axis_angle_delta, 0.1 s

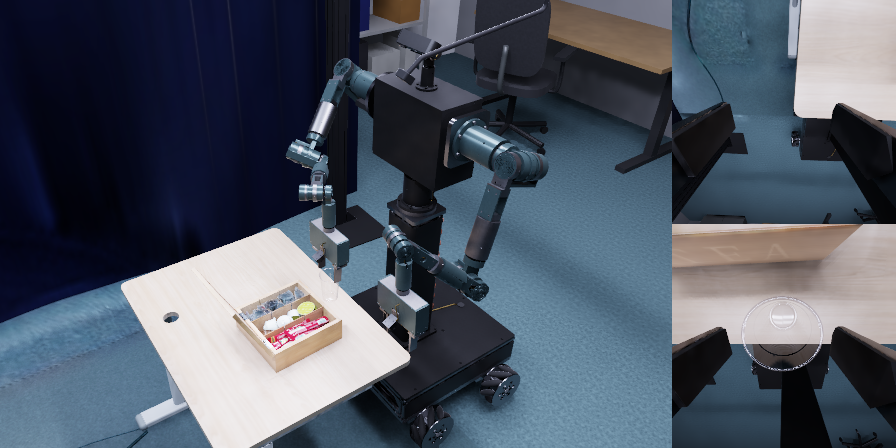R 400 62 112, 0 1 -100, 0 -100 -1, 79. L 418 434 146, -3 2 -100, 1 -100 -2, 80. Camera 1211 1300 1300, -46 -68 -56, -83 56 0

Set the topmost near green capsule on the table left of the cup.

right position: 0.1 0.0 1.1; rotation: -0.75 0.66 -0.06 0.1; gripper: 8.0
left position: 0.0 0.0 0.0
